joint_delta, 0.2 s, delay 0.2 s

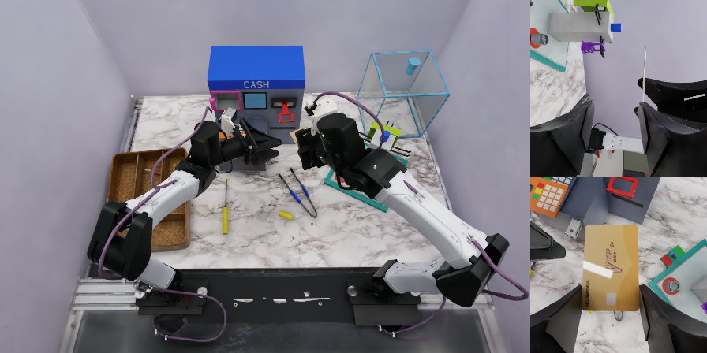R joints 42 74 79 -36 18 8, 307 -87 307, 80 32 -51, 39 -92 3, 54. L joints -25 87 54 25 37 -81, 334 8 273, 46 -88 -12, 0 -14 99, 45. Camera -160 21 979, 49 1 -87, 0 -100 -1

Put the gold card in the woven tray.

R500500500501500500495 L502537521595548423501
